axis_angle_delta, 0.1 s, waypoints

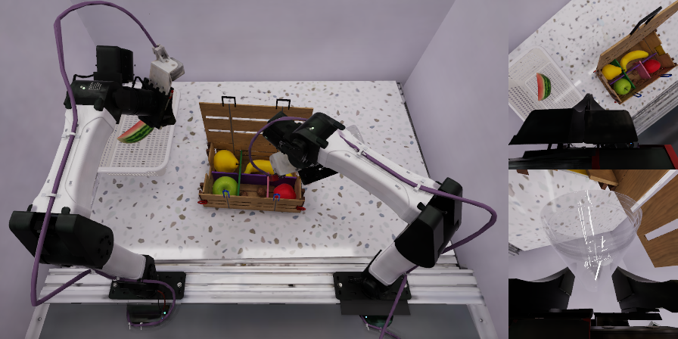R 298 -183 229, 50 -38 -78, 85 35 38, 71. L 367 226 269, 56 -43 -70, -61 -79 0, 0. Camera -118 14 850, 50 0 -87, 0 -100 0

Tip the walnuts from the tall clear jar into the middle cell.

right position: 0.5 -2.9 -0.8; rotation: 0.69 -0.39 -0.61 20.8; gripper: 5.5
left position: 0.0 0.0 0.0; rotation: -0.21 0.34 0.91 0.8
